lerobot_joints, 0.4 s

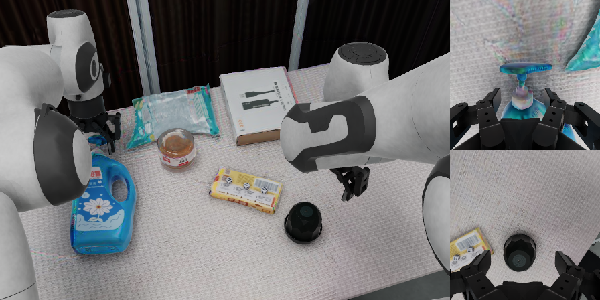R joints -11 -13 7 -157 2 144 8, 385 -284 144, -1 0 -100, -87 -50 1, 85. L joints -4 50 -5 -78 5 113 -44, 668 162 41, -24 4 -97, -19 -98 1, 58. Camera -111 45 949, 61 -15 -78, -24 -97 0
{"right_j1.pos": -11.2, "right_j2.pos": -13.5, "right_j3.pos": 6.7, "right_j4.pos": -157.2, "right_j5.pos": 2.3, "right_j6.pos": 143.6, "right_j7.pos": 8.3, "right_grip.pos": 100, "left_j1.pos": -3.7, "left_j2.pos": 49.7, "left_j3.pos": -5.0, "left_j4.pos": -77.6, "left_j5.pos": 4.7, "left_j6.pos": 113.2, "left_j7.pos": -43.8, "left_grip.pos": 68}

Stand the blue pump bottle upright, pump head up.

{"right_j1.pos": -11.2, "right_j2.pos": -13.5, "right_j3.pos": 6.7, "right_j4.pos": -157.2, "right_j5.pos": 2.3, "right_j6.pos": 143.6, "right_j7.pos": 8.3, "right_grip.pos": 100, "left_j1.pos": -3.7, "left_j2.pos": 48.7, "left_j3.pos": -5.0, "left_j4.pos": -80.5, "left_j5.pos": 4.8, "left_j6.pos": 116.1, "left_j7.pos": -43.9, "left_grip.pos": 68}
